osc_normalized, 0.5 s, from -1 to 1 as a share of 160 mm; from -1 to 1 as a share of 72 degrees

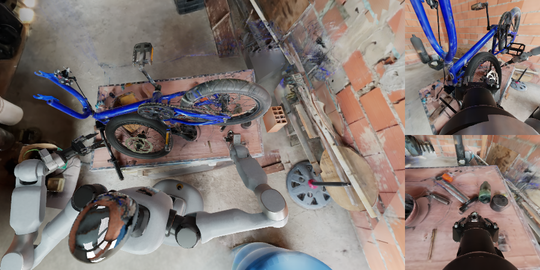R 579 -295 32, 61 20 -77, 32 -95 0, 19. L 257 359 335, 80 -44 -42, -48 -88 0, 49. Camera 165 -231 1269, 27 9 -96, 30 -96 -1

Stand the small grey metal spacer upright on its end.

[-0.156, -0.184, 0.133, 0.018, -0.037, 0.046, 0.11, 0.000, 0.000, 0.000, 0.000, 0.000, 0.000, 0.01]
